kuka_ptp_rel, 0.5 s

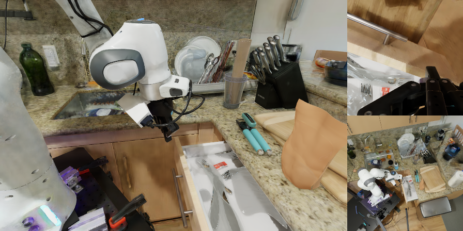R joints -10 -15 -3 -172 11 168 -14, 353 -84 188, 20 0 -98, 19 98 4, 0. Camera 39 -431 515, 62 63 -46, 71 -70 -1

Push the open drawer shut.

PTP_REL {A1 -12.68, A2 4.18, A3 -0.98, A4 -0.47, A5 -7.41, A6 -4.52, A7 9.32}
